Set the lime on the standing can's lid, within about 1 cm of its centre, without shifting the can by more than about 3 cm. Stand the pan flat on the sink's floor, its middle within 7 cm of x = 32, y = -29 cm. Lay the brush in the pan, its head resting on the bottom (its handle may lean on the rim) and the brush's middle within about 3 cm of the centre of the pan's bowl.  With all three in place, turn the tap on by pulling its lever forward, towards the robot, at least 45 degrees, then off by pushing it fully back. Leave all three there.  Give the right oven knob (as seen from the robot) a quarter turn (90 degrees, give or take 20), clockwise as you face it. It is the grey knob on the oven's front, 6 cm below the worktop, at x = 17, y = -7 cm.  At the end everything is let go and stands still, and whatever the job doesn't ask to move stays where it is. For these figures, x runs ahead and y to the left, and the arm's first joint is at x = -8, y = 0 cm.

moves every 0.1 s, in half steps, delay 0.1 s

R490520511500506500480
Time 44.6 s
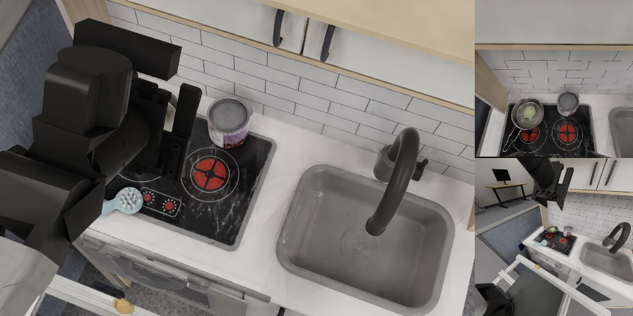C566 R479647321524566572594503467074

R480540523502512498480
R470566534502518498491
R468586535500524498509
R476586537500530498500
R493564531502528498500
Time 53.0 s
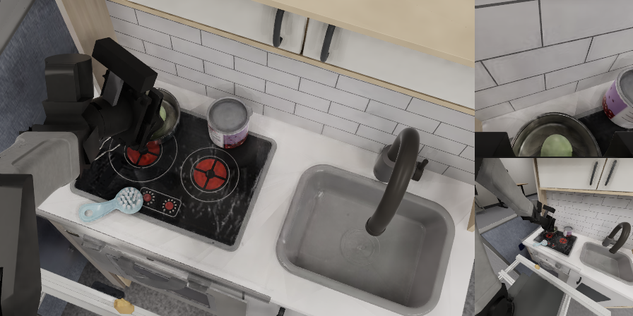C566 R469702353551561561577500436032

R501494504502500500493
R501494504502500500493
R501494504
R501494504
R499494504
R499494504
R499494504
R501496504
R499496504
R499496504
R499494504
R500496502
R500496502
R499496504
R500496502
R500496502
R500496502
R500496502
R500496502
R500496502
R500496502
R500496502
R500496502
R500496502
R500496502
R500496502
R497474495
R494450489
R497412469505500497490
R499382457509502495490
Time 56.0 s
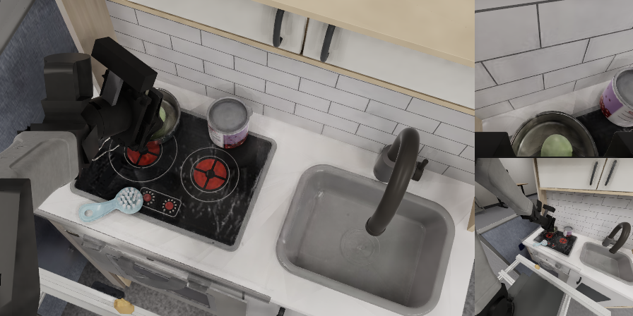C566 R469700352551561561577500436031

R520394442512502490490
R538432427510502486490
R550476415503502480490
R570498430504502478490
R580490456512502478490
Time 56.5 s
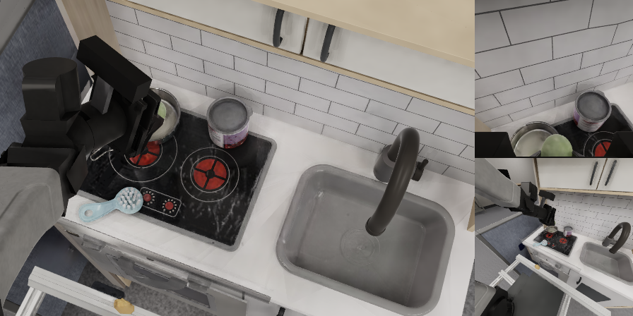C566 R472681343553552567577505436031

R580476481520498479490
R553472499517496483490
R538474518514494486490
R528482529512492490490
R528492529510494491490
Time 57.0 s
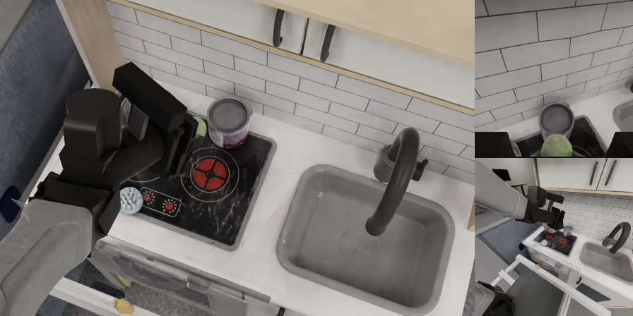C566 R487680337559543568575501434031

R530502527505496493490
R526506525503496494490
R520500526503496494490
R518494525505496495490
R518496523503498492490
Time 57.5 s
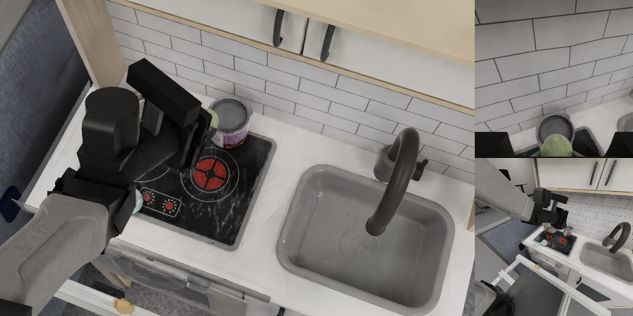C566 R491680340559541570576502435031

R519500521503498494490
R519502519501498494490
R514502514
R508500511
R504500511
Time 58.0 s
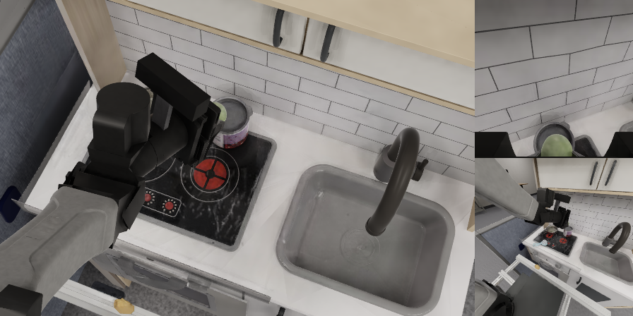C566 R494680342559539571577502436031

R505500509
R505502509
R503502507
R501500504
hold
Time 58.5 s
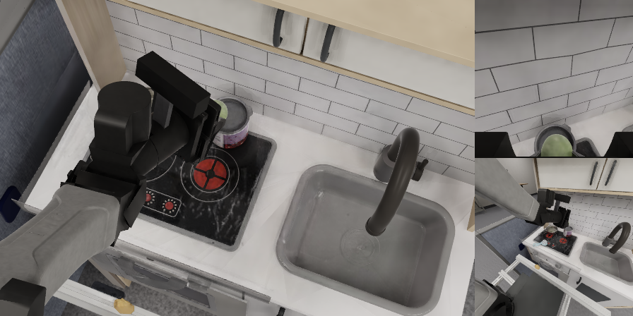C566 R494680343559538571577501436031

hold
hold
hold
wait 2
R509512508
R516522515
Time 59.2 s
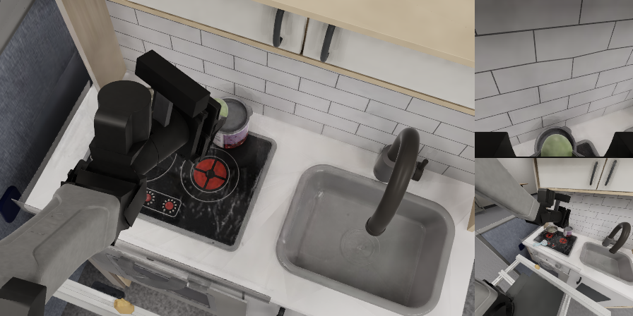C566 R494680344559538572577501437031

R514520512
R514520510
R513516510
R512516514
R509512510
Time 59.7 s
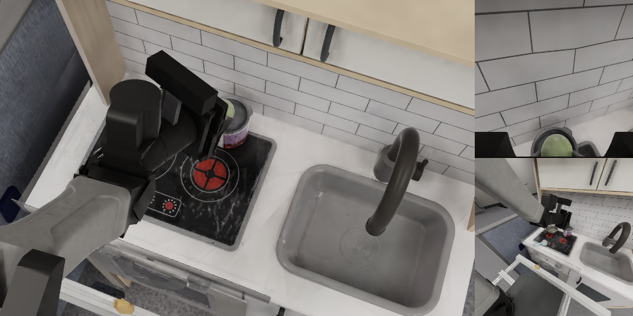C566 R497685346559539571577500436031

R507508507
R505506507
R505510507
R505514507
R505518505
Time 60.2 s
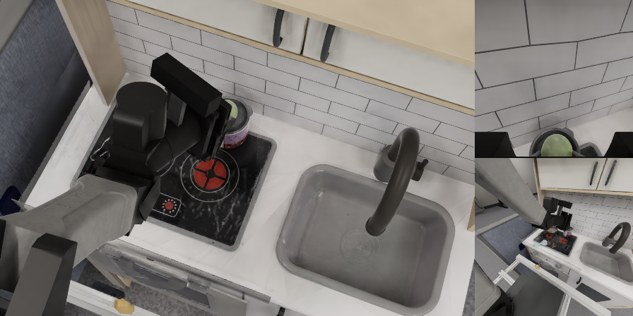C566 R498687347559538571577500436031

R504512503
R504504501
hold
hold
hold
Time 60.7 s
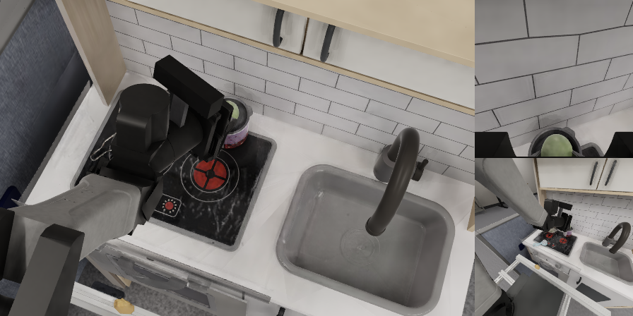C566 R498689348559538571577500436031

hold
hold
hold
hold
R498502498
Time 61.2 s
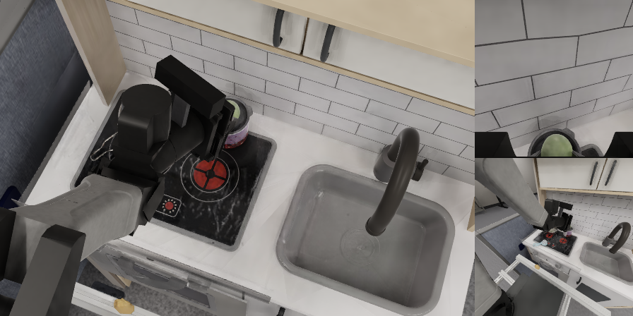C566 R499689348559538572577501436031

R498502498500500500514
R498504498500502500511
R498504498500502500508
R499504496
R499504496
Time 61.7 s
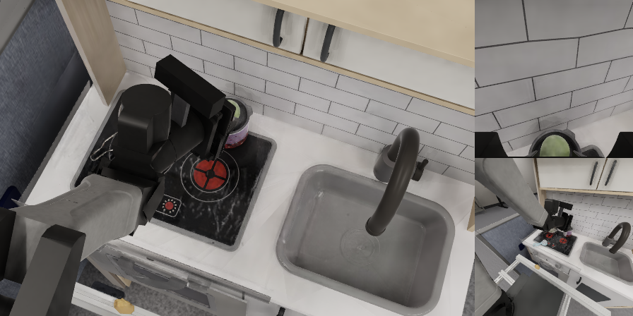C566 R499689348559537572577501436039

R499506496
R499504496
R501504496
hold
hold
hold
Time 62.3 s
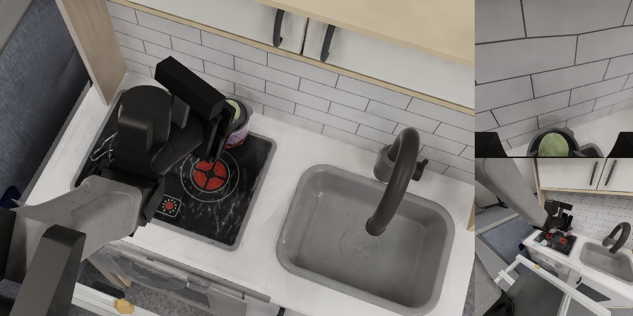C566 R499689348559538571577501436039

hold
R486490484
R473480469
R452470458497502508500
R432460458494504513500
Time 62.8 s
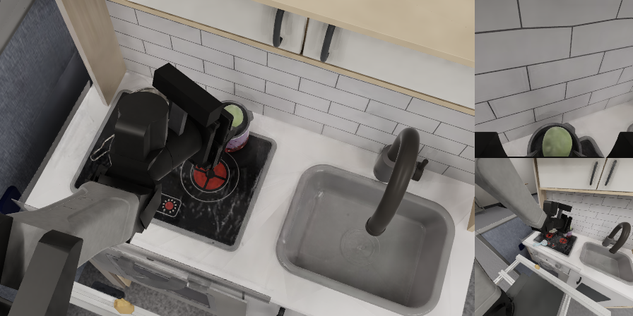C566 R497690344560539570576500435039

R438464468493506515500
R439490474484510524500
R443514478475516530500
R442524484470518534500
R443518489474516532500
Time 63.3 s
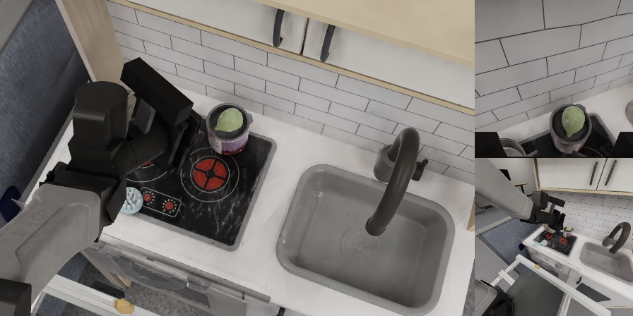C566 R485685341557549566574504433039

R452526484475516530500
R471532477476512520500
R475532478479510519500
R474522484481508515500
R475512494486508514500
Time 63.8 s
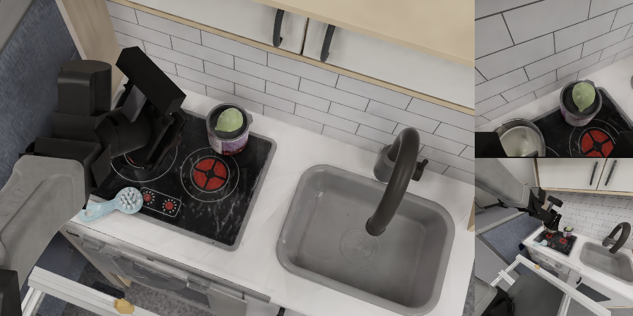C566 R478687340554562557568507427039

R474504500490506513500
R476504500490506513500
R478506498490506513500
R478508498490504513500
R480504499492502509500
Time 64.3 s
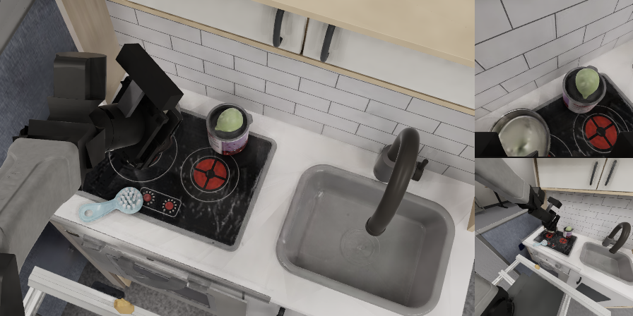C566 R474690339552570550564507424039

R484502499495500507500
R488498502497500506500
R489496504
R491494507
R491494507
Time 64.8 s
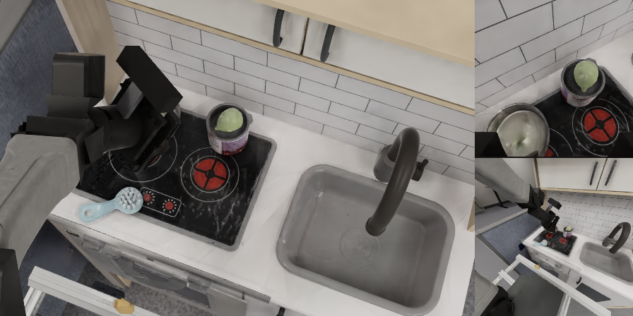C566 R473691338551572547563506422039

R493494507
R493498503
R494502501
R496504499
hold
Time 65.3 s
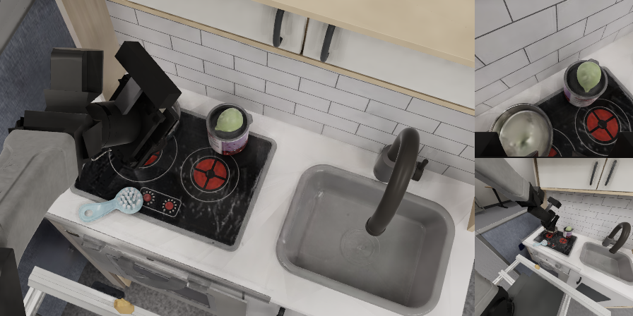C566 R472690339550572547563507423039

hold
hold
hold
R507514509500500500493
R514532516500500500493
R518544523502500500489
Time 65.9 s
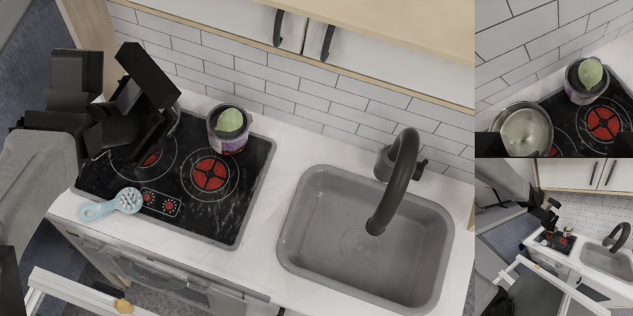C566 R472691339549573547563507423033

R520548528
R525542531507500497500
R529542531507500497500
R531530511505498497500
R534514493505498497500
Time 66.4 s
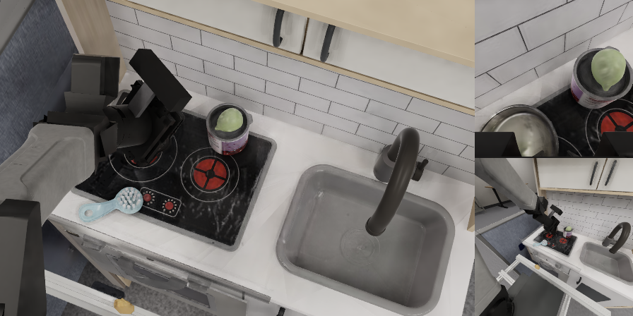C566 R474702343549574546563506423026

R536498478505498497500
R538494468
R537492461
R535492457
R533492457
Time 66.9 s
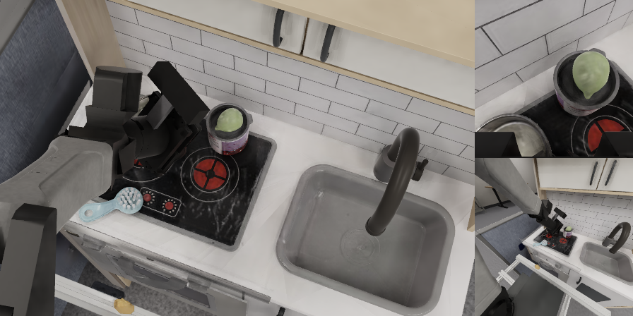C566 R480704340549574547562508422026

R533492457
R533492457
R533492459
R523492469
R513492480
